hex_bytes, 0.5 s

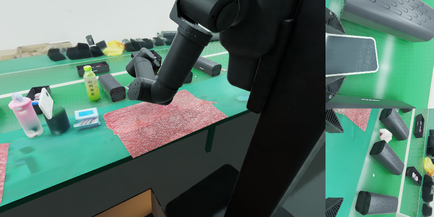R 426 347 1033, -64 57 52, 65 2 76, 108. L -153 513 986, -40 81 43, 73 0 68, 76. Camera 552, 0 55 83, 100 0 0

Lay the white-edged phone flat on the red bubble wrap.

8008008008008008000005C57BC5EC8008008006C3
